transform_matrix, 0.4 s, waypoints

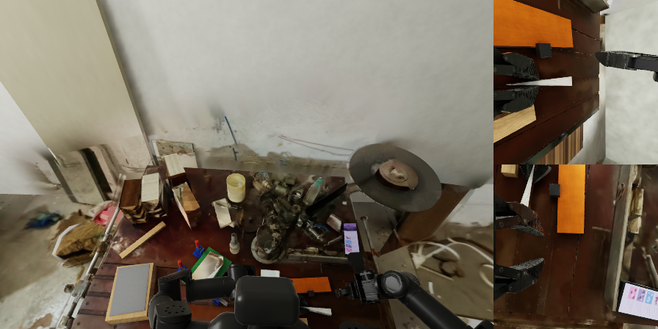R 261 -366 74, 20 3 -98, 14 -99 -1, 39. L 208 -212 14, -14 -85 -50, -99 13 6, 9. Camera -92 34 1226, 68 4 -74, 7 -100 1
right matrix: 0.970 0.139 0.198 0.261 0.135 -0.990 0.034 -0.366 0.201 -0.006 -0.980 0.074; gripper: 0.039
left matrix: -0.013 -0.990 -0.141 0.208 -0.503 0.128 -0.855 -0.212 0.864 0.060 -0.500 0.014; gripper: 0.009

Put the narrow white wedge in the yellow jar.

right matrix: 0.970 0.139 0.197 0.261 0.135 -0.990 0.034 -0.366 0.200 -0.007 -0.980 0.074; gripper: 0.040
left matrix: -0.014 -0.990 -0.137 0.208 -0.501 0.126 -0.856 -0.212 0.865 0.056 -0.498 0.066; gripper: 0.000
